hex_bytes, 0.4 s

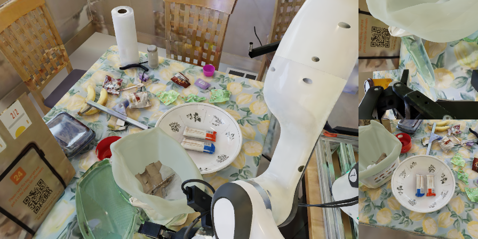R -63 702 227, -67 64 37, 66 75 -11, 86. Camera 902, 0 76 65, 100 0 0

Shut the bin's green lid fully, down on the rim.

6ED7C594589580673A099
